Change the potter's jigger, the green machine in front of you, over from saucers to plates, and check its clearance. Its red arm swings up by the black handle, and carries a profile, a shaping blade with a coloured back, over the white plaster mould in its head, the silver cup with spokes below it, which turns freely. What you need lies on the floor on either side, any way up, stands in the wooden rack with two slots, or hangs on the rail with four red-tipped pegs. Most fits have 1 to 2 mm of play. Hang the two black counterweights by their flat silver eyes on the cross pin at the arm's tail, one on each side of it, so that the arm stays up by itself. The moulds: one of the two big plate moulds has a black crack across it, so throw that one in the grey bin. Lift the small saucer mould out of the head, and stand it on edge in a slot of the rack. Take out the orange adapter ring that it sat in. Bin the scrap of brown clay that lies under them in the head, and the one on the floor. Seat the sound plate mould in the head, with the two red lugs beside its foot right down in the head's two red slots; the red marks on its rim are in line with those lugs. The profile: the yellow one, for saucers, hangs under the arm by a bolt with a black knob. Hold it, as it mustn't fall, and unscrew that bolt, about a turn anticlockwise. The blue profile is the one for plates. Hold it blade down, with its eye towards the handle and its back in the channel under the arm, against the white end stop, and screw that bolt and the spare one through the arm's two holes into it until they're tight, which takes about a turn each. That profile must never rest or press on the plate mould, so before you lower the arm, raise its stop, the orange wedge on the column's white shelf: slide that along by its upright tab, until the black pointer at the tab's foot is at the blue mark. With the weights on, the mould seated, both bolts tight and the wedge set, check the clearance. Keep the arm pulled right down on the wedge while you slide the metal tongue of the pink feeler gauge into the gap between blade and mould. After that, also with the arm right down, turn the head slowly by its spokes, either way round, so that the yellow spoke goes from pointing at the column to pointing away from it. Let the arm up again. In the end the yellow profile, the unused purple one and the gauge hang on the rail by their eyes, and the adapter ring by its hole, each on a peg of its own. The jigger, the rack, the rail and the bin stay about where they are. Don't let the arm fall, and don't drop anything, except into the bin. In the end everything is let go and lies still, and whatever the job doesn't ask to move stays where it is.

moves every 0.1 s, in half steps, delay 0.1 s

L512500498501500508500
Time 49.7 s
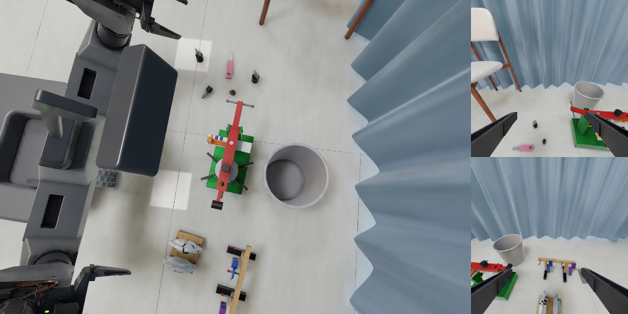C581 R440643194583555489487500401095 L465641360585551488487500401095

L526500496502500516500
L542510496504500530500
L552518494506500538500
L559532489504502542500
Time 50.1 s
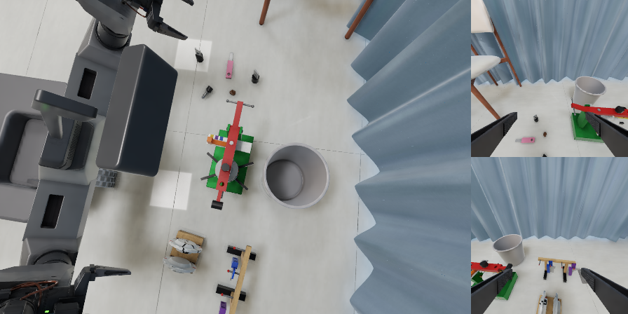C581 R440643194583555489487500401095 L470641359578562490487500401095

L561542489506500542500
L556556498506498542460
L555562500506500538460
L537552506508500527460
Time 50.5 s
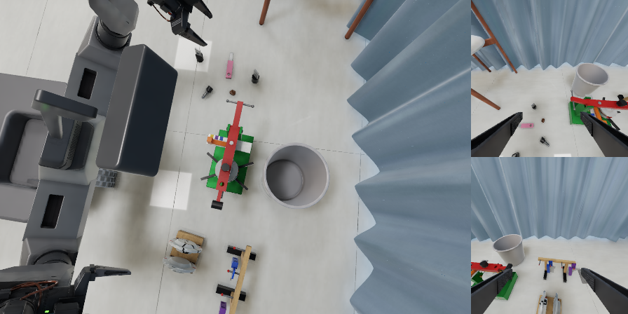C581 R440643194583555489487500401095 L482648357560579491486499401071

L509554517507504521465
L488560528507508519478
L478570544509506521492
L484548531506502515500
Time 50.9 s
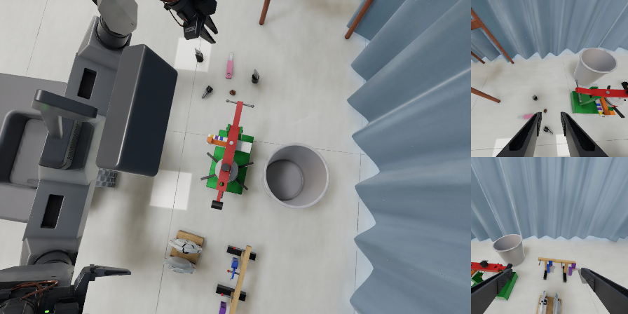C581 R440643194583555489487500401095 L483660361547588491480501402027

L485548533506500513500
L485554535506508513500
L477568546507504519500
L477570546507504519500
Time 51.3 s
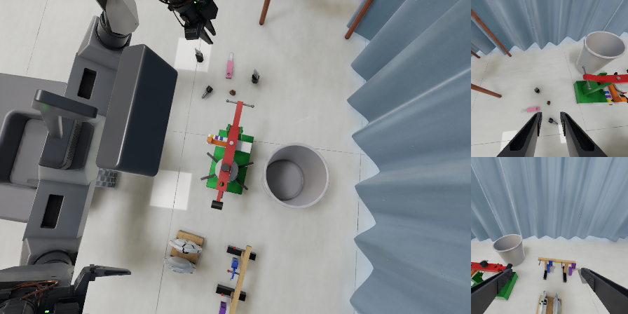C581 R440643194583555489487500401095 L481668366541591493477503403027

L474572544507506519500
L472572541505504519500
L472570541505504521500
L470570541505506521500
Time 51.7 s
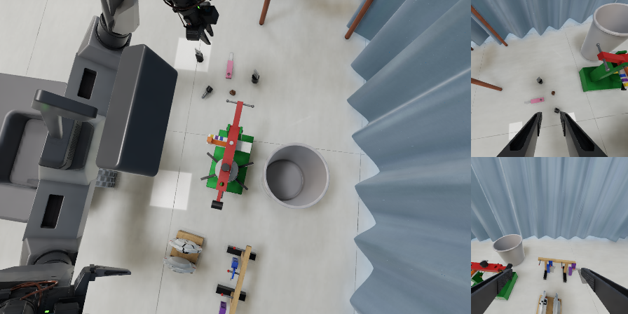C581 R440643194583555489487500401095 L478681374531595496472505404027

L472570541507506521500
L478546526504502514500
L480546525504504514500
L481554535506510515500
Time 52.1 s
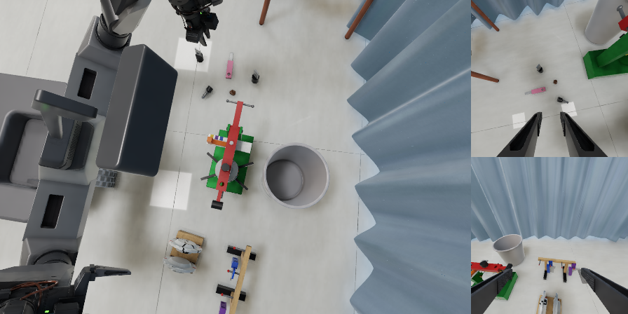C581 R440643194583555489487500401095 L474692380520598498466505406027

L476566540505508519500
L476568542507506517500
L476568540507508517500
L471568539505508519500
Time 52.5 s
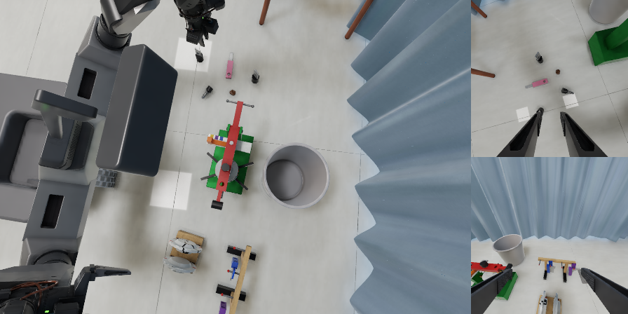C581 R440643194583555489487500401095 L470703386511599501460505408027

L474568542507506519500
L474568542507506517500
L474568540505508517500
L474566542505508517500
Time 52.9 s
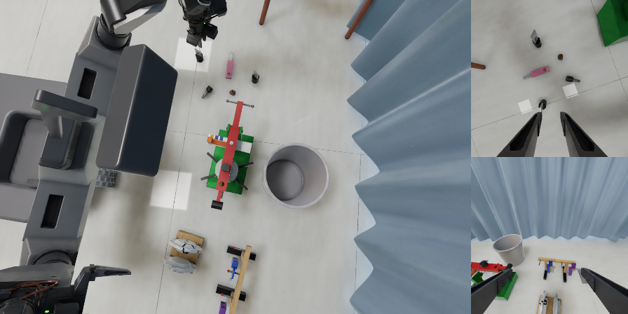C581 R440643194583555489487500401095 L466717395499600506454504411027

L476566544505508517500
L476566544507506517500
L478560540506506515500
L478552532504506514500
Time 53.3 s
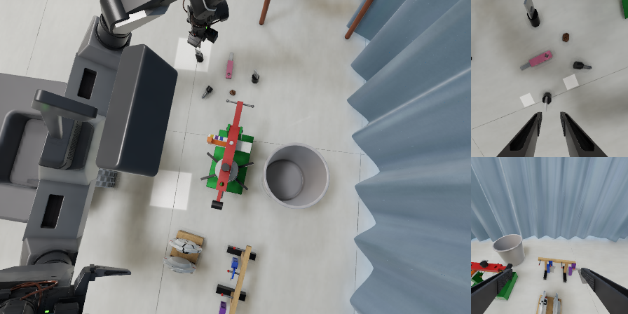C581 R440643194583555489487500401095 L463727402490599510449503414027

L482542525504506512500
L485534522503504510500
L489526518501504508500
L492522513501504506500
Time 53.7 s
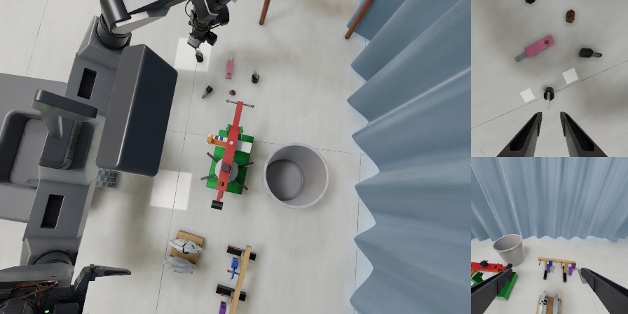C581 R440643194583555489487500401095 L460735406483598512447501415027

L492518511503504504500
L491516509501504504500
L491514509501504506500
L496514511503504504500
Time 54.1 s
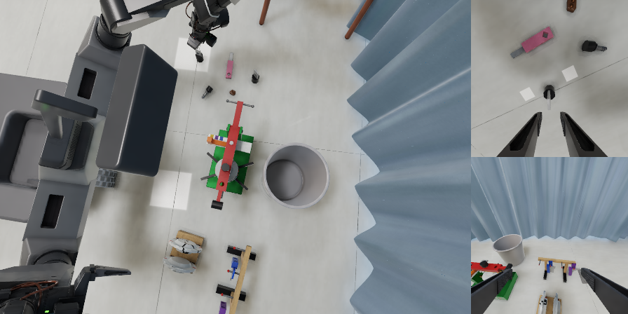C581 R440643194583555489487500401095 L459739408480597513445500416027

L495514509501504504500
L495512505
L497506505
hold
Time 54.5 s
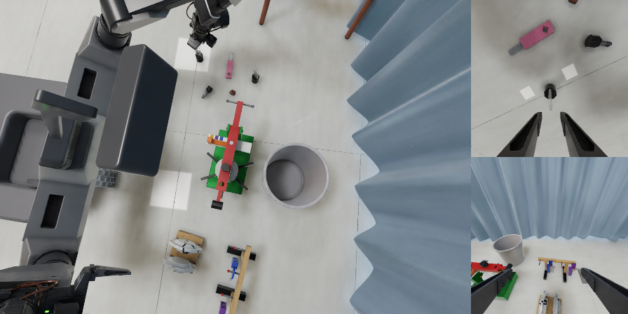C581 R440643194583555489487500401095 L458740409479597514445500417027

hold
hold
L497522507502498500500
L495538509502492500500
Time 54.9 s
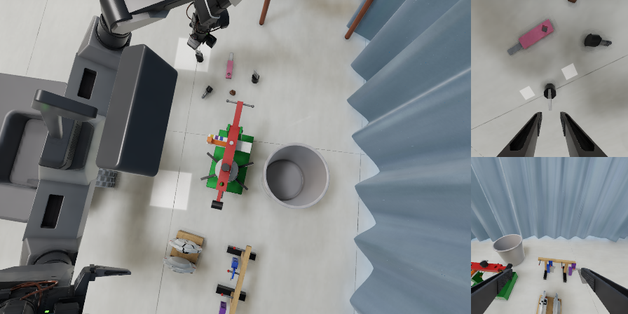C581 R440643194583555489487500401095 L458741409479597514444500417027

L491540505502490502500
L490534503500494500500
L492530503
L492524503
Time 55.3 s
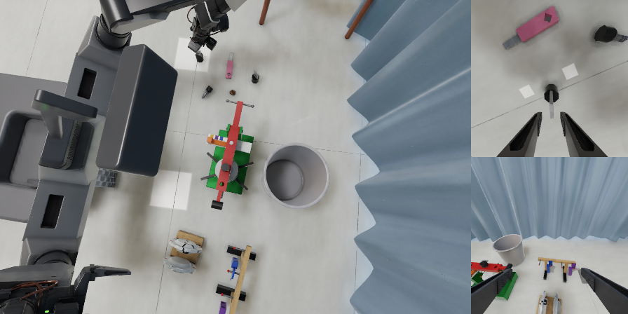C581 R440643194583555489487500401095 L457748411478596514447500415027

L498520502
L498518500
L498516500
L498516500
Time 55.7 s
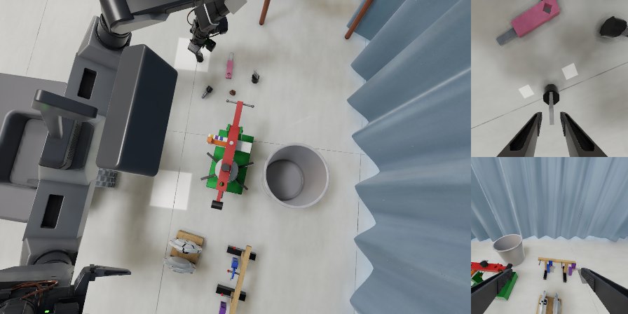C581 R440643194583555489487500401095 L456751411477596514447500415027

L498516502
L500510502
L500504500502498500474
L502502500502498500474
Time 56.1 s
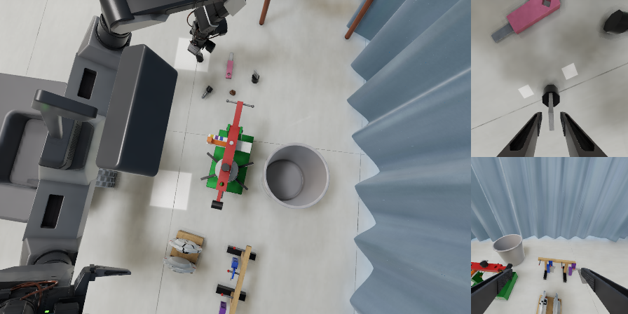C581 R440643194583555489487500401095 L456753411477596514447500415012

L502502500500498498489
L502502500500498498495
L502500500500500498495
L502502500500500498495
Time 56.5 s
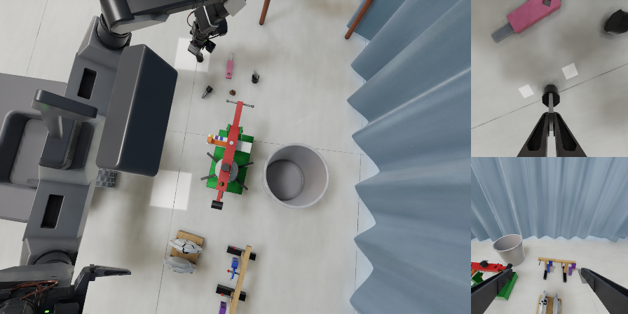C581 R440643194583555489487500401095 L455754411477596514448500415006

hold
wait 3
L500478500
L500454500
L503436491500504502495
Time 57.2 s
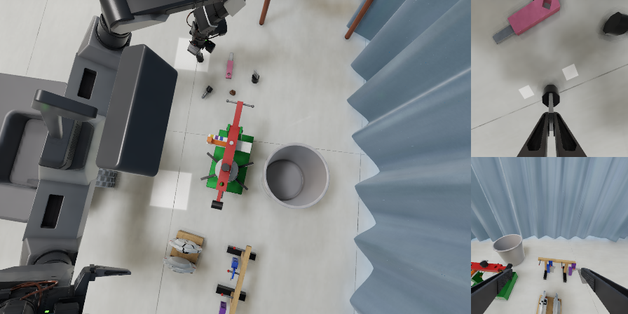C581 R440643194583555489487500401095 L456752411479597513448500415006

L506430487503508504495
L518432457502522502495
L526434431502536502495
L533434408498542502495
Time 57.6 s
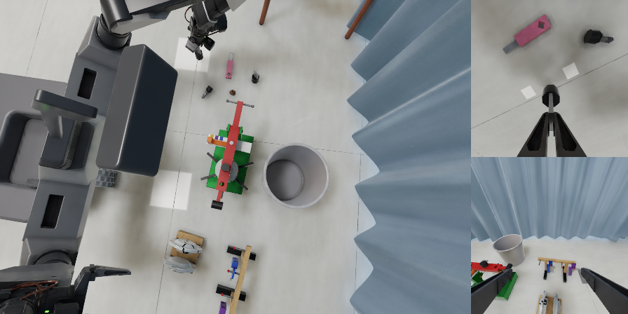C581 R440643194583555489487500401095 L457741406480597516441501419006

L533432408500542502495
L533430410500542502495
L531430408500542502495
L531432410500542500495
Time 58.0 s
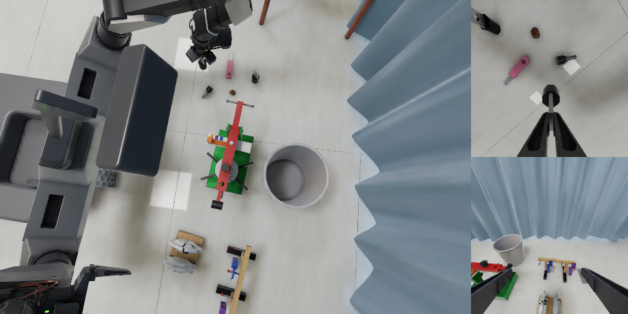C581 R440643194583555489487500401095 L463730388484597521421501438006

L527432409500542502495
L526440421500538502495
L528448431500534500495
L526452442502530498495
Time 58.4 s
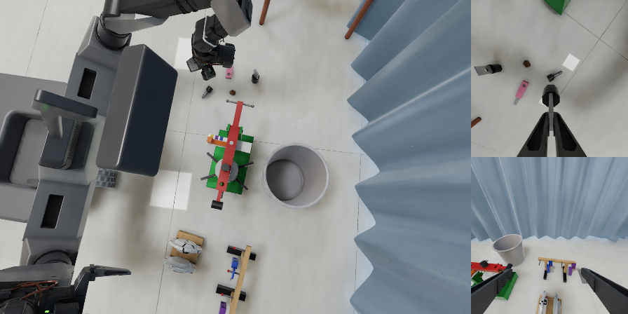C581 R440643194583555489487500401095 L469719370490596524407499462006

L526446431500534500495
L530438417500540500495
L535434408500542498495
L539432407498542498495
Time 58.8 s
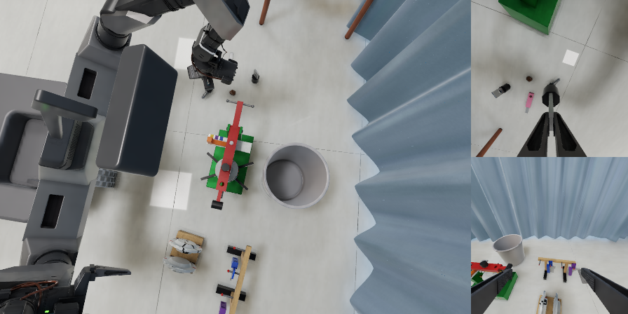C581 R440643194583555489487500401095 L473711357494596527402499482006

L537430407498542498495
L537430409500542498495
L528444429500534498495
L519460453500524498495
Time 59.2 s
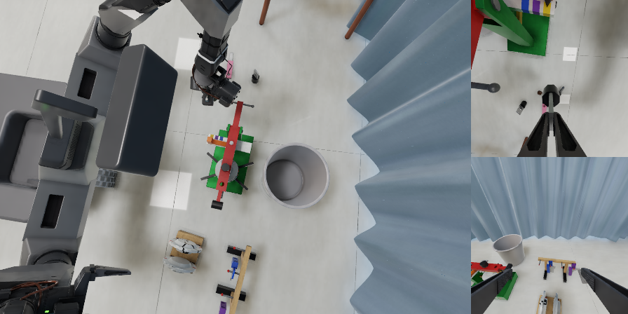C581 R440643194583555489487500401095 L480699337503597526401500511006

L512470472500518500495
L507476481502516502495
L508480487502512500495
L511486494502508500495
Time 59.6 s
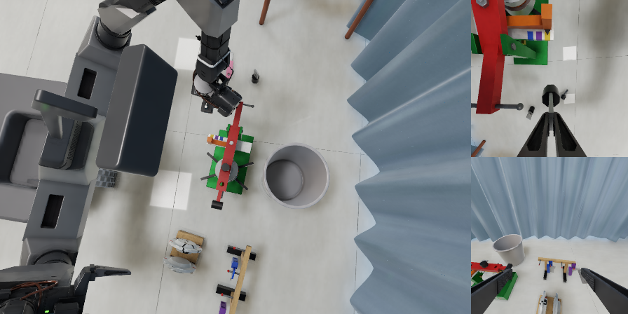C581 R440643194583555489487500401095 L481696332504597525402500518006

L512488500502506500495
L516490502
L515492504
L514492502
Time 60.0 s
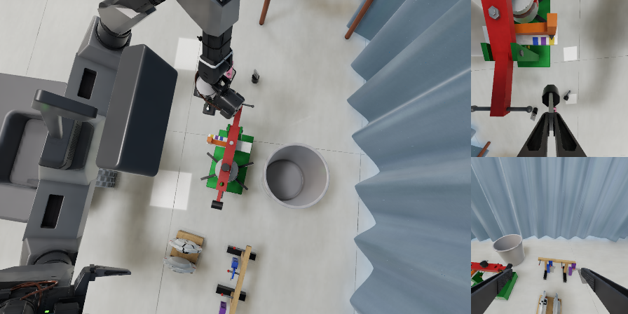C581 R440643194583555489487500401095 L484695330506597524402501520006

L511494504
L505494505
L499494508505504503495
L497494509505504503495
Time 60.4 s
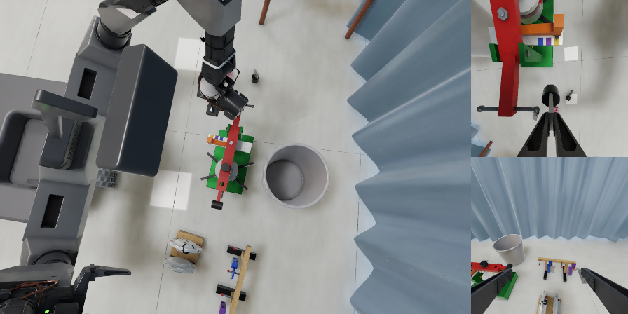C581 R440643194583555489487500401095 L486695330506597524402501520006

L499494506
L499494508
L499494506
L501494504
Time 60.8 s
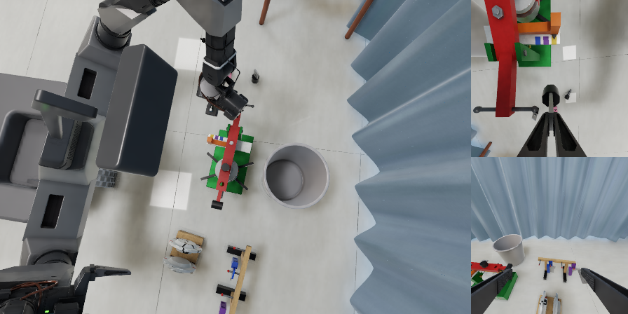C581 R440643194583555489487500401095 L486694330505597525402499521006

L500496502
hold
hold
hold
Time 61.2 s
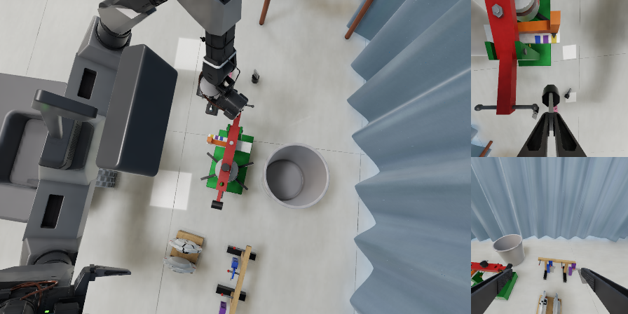C581 R440643194583555489487500401095 L486694331505596526402499521006

L512496498502500498495
L524494496501502496495
L523496492
L515500494
L514502496
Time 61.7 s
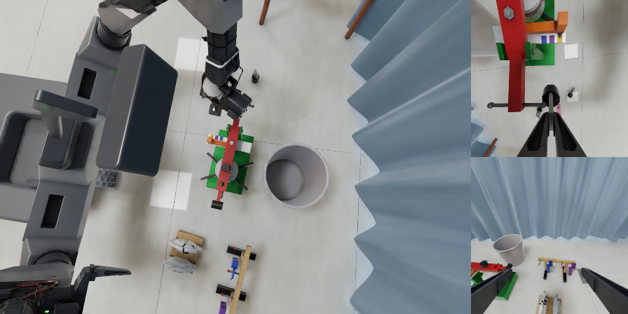C581 R440643194583555489487500401095 L489693330507596526403501522006

L517504495
L512504496
L512504496
L514504498
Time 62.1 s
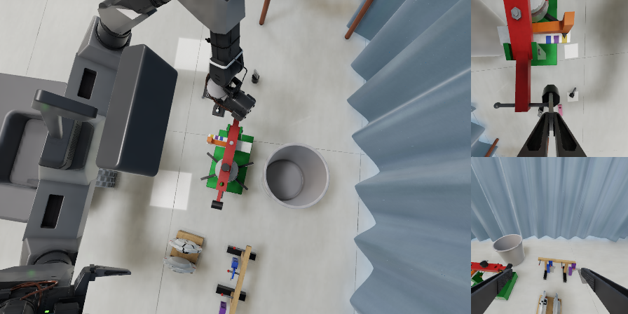C581 R440643194583555489487500401095 L492693329507596526403501523006

L514504498
L512506496
L512508496
L510510497
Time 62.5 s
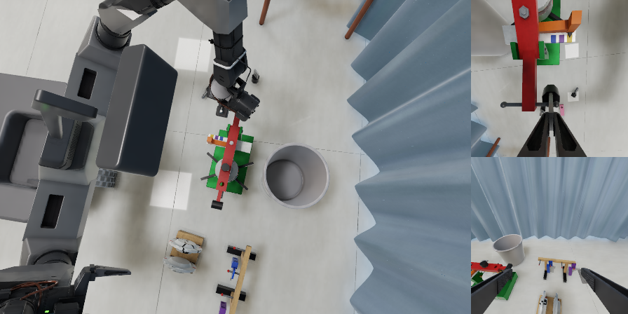C581 R440643194583555489487500401095 L494693329508596526403501522006

L506508497
L500506498
L498506498
L498504498
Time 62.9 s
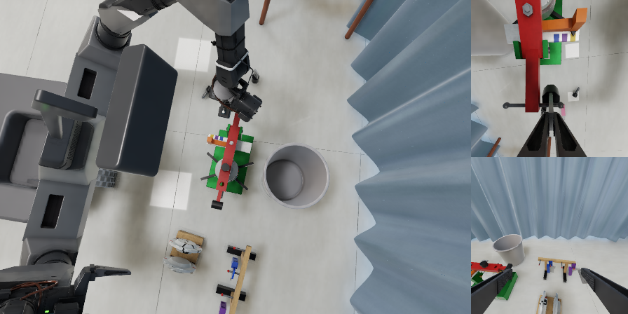C581 R440643194583555489487500401095 L496693329508596527403501522006

L498504498
L498504498
L500504498
hold
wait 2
